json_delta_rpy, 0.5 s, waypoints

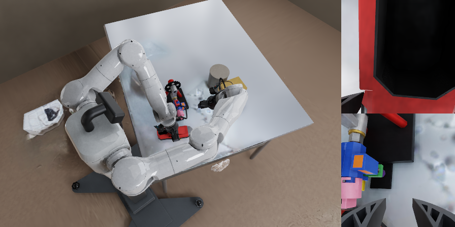R 517 -29 161, -21 53 -82, 89 -24 -38, 29. L 340 -22 37, 20 -10 -97, 39 92 -2, 86. Camera -6 -449 1199, 30 41 -86, 81 -59 0

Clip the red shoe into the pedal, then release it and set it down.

{"right": {"position": {"x": 0.1, "y": -0.1, "z": 0.0}, "rotation": {"roll": 0.0, "pitch": 0.1, "yaw": 0.0}, "grip": 0.33}, "left": {"position": {"x": -4.1, "y": 2.4, "z": 18.9}, "rotation": {"roll": 0.0, "pitch": 0.7, "yaw": 0.3}, "grip": 0.97}}
